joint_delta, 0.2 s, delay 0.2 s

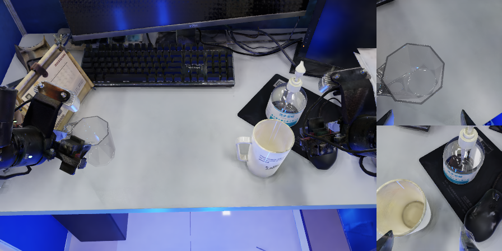R joints 6 47 44 -44 -8 -1, 253 -259 184, 65 20 -74, 19 -98 -9, 57. L joints -17 58 43 -33 9 10, 273 190 153, 56 -35 -75, -51 -86 2, 58. Camera -41 -6 627, 58 -3 -81, -6 -100 0

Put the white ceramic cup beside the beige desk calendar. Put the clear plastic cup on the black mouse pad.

R535553540462522494495 L469575583427473533494
